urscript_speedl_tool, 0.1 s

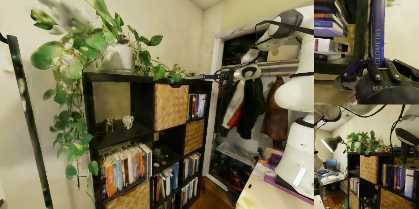R 527 -80 1070, -84 7 54, -8 -100 0, 29. Camera -46, 0 19 98, 100 -2 0

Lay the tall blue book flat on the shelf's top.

speedl(in_tool([-0.002, -0.031, -0.004, -0.10, 0.00, 0.06]), a=5)
rq_move(255)
